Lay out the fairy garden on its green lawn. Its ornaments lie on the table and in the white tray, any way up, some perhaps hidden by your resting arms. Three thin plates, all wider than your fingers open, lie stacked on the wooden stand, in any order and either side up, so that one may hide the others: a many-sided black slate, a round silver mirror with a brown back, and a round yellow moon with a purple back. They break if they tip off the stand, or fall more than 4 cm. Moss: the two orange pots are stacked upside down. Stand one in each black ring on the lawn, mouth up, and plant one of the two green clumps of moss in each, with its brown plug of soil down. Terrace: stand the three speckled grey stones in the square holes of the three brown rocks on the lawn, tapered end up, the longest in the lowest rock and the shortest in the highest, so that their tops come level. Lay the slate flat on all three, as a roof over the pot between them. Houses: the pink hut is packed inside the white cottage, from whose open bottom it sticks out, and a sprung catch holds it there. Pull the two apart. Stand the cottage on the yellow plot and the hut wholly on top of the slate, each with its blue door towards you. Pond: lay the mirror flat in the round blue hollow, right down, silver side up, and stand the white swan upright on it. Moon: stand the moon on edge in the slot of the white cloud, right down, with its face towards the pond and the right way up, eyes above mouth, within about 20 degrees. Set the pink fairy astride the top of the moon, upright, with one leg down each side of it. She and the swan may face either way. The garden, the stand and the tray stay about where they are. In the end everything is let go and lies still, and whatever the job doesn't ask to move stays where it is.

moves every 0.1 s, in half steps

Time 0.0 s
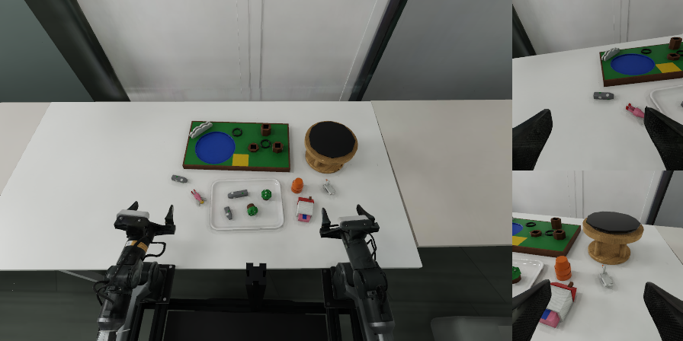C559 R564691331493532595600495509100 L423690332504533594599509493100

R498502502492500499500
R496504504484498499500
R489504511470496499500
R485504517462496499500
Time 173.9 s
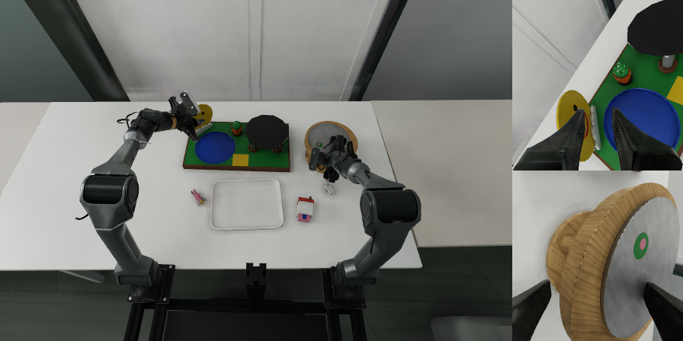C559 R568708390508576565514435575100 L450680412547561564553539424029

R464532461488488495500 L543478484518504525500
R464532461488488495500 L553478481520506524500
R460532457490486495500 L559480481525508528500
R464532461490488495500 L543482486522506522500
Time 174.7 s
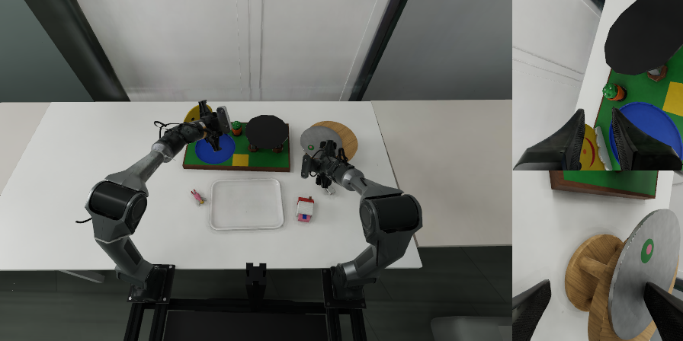C559 R559708385503576565507435576100 L472679404539557572527568432029

R475522464490490495500 L563492482530514519500
R479522468490492495500 L549492488525512516500
R485516471490492495500 L559496485527516516500
R492508475490496495500 L565502482530518517500
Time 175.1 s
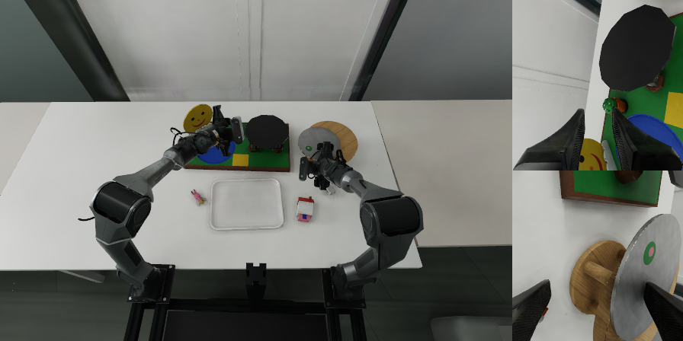C559 R557708383501576564505436576100 L480680402540552575517577438029

R494506476492496495500 L553504487527516514500
R496498480492498495500 L561514485525520512500
R498492482494498497500 L567522484525524512500
R499488484 L561520487523522508500
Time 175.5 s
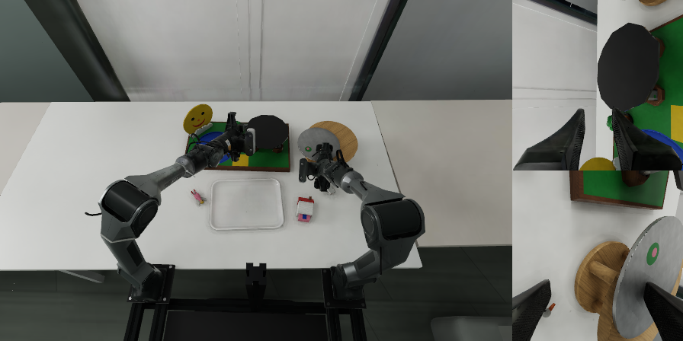C559 R556708380501579562502438579100 L492683398545545578501586450029

R499478484 L569520482523524508500
R498466482 L573520480525526506500
R497464484 L567518482522524504500
R494456476 L571522480524526502500
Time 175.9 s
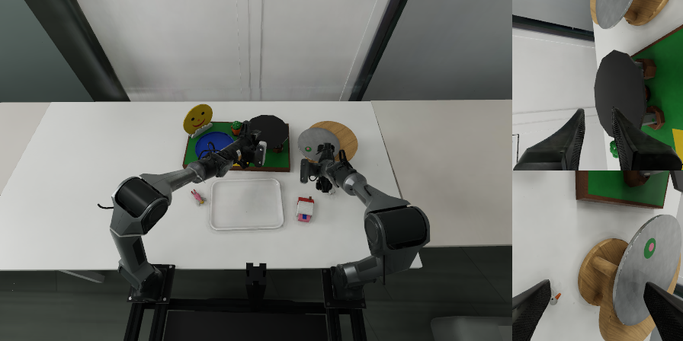C559 R556704377502580560502440580100 L502687395553538576492591460029

R493450470 L574524477524528500500
R495452470 L568522478522526500500
R495454468 L572522476520528498500
R495454466 L578522475522532496500
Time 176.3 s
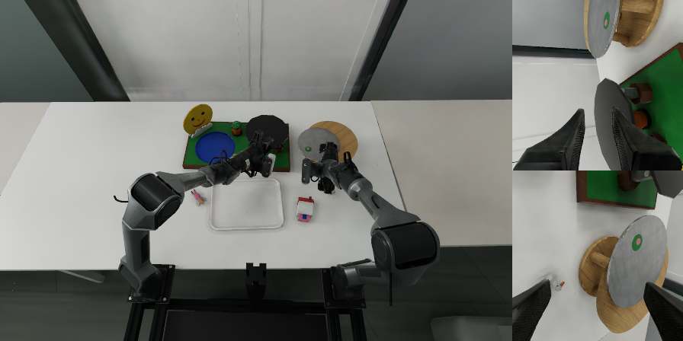C559 R556698374502579561502439579100 L512692392562531572486595470029

R495460470 L570516478518528494500
R496474480 L570510478519530490500
R495484490 L568506478517530488500
R496488496 L565504480517528486500
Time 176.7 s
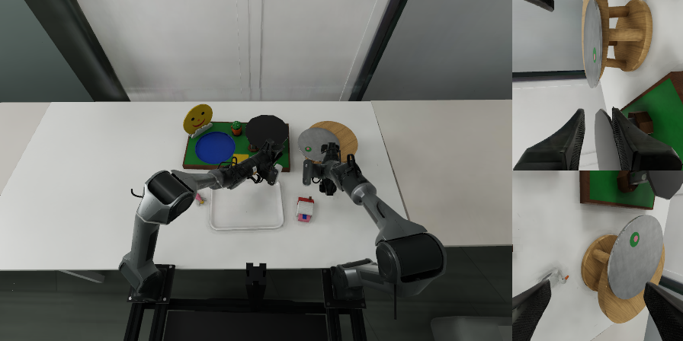C559 R556694370502580560502440580100 L523698388575523562484597482029

R496490498 L549500484511522489500
R496490498 L543496484509518489500
R496490498 L539494487509518489500
R496492500 L537494487509518491500
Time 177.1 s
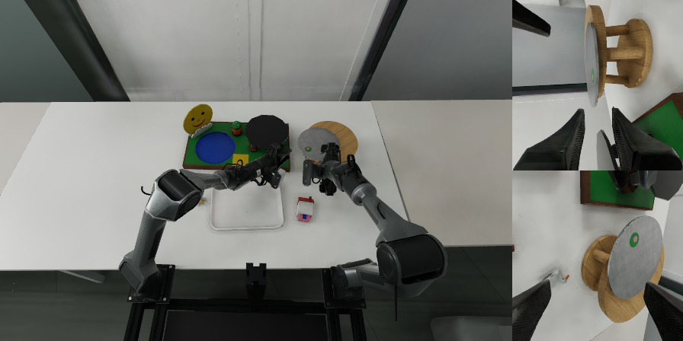C559 R556694370502580561501439580100 L529700386581518556487598488029

R498494500 L533496487507516491500
R498496502 L529494487507514491500
L525494488505512492500
L525494488505512494500
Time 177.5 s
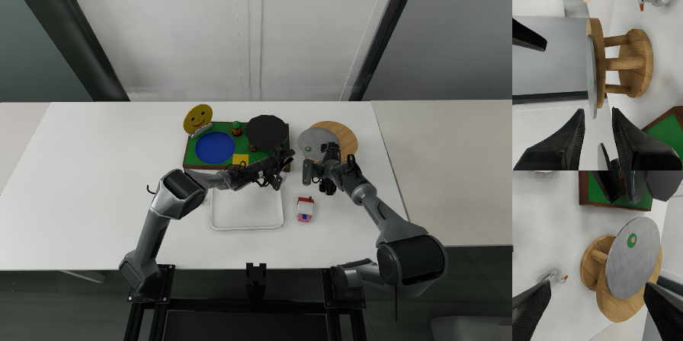C559 R556693370501579561501439579100 L532701385584515552488599491029

L525494488505512494500
L521492490505510494500
L517490490503508494500
L513490493501506494500
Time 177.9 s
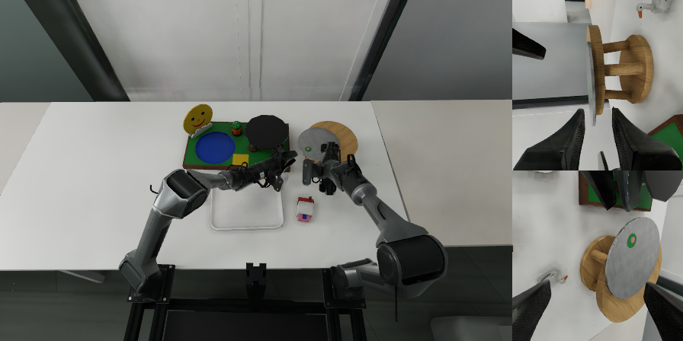C559 R556693370501579561501439579100 L534702384586513550489599493029

L512488495502506496500
L510488495502506496500
L508490495502504496500
L508490495
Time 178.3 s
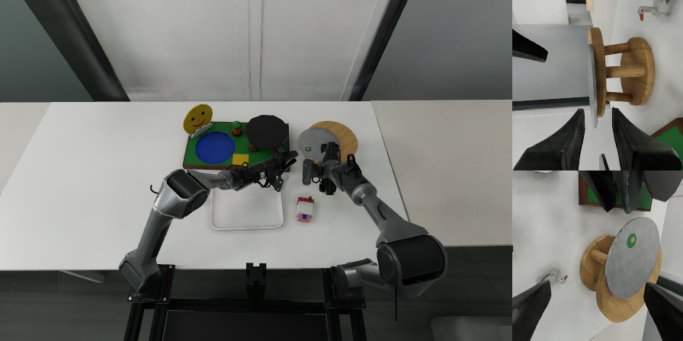C559 R556693370501579561501439579100 L534702384586512549490599493029

L506492497
L504494498
L502498498
hold
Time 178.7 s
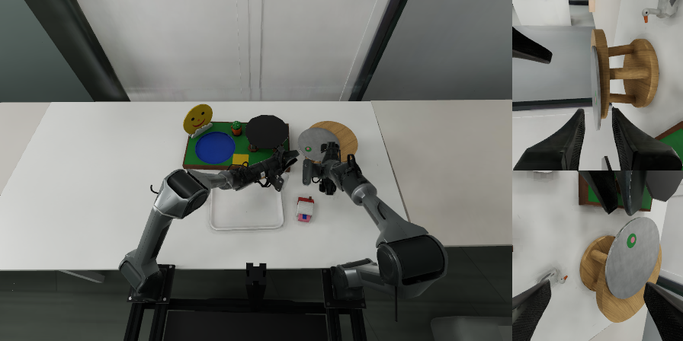C559 R556693370501579561501439579100 L535701384587511548491599494029

hold
hold
R506496495500506504500 L511502509
R509492493503514508500 L520502520
R519486486503524516500 L533504533500498500500
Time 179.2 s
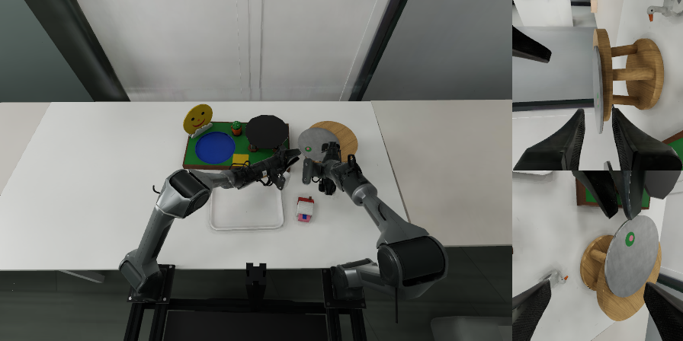C559 R556692370501579561505439579100 L537700385587509548492600495029

R525482482504532522500 L542510539
R523490484501522516500 L529512528
R527490482502526518500 L526512522
R530488477502530522500 L526510520
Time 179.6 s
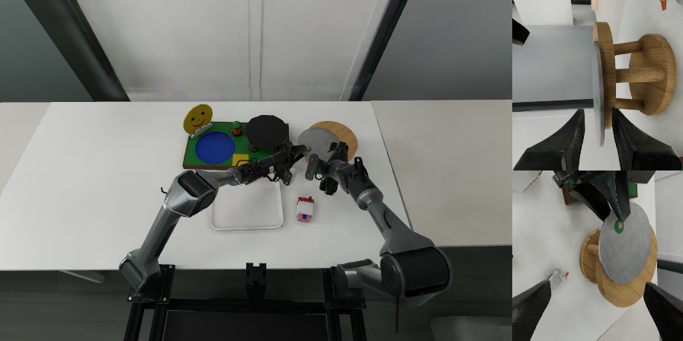C559 R559688368502577564524438575100 L543701391587509548493600495029

R525492482501524516500 L519508516
R523494482501524516500 L509506507
R523494482501524516500 L502506504
R523494482501526516500 L498506504
